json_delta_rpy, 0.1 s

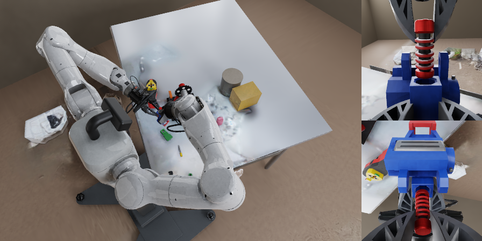R 268 76 305, -13 68 -72, -96 -27 -8, 15. L 265 106 235, 27 -94 -23, -96 -26 -7, 25. Camera -6 -449 1199, 30 41 -86, 81 -59 0

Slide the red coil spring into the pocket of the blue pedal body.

{"right": {"position": {"x": -0.2, "y": 0.3, "z": -1.2}, "grip": 0.00}, "left": {"grip": 0.00}}
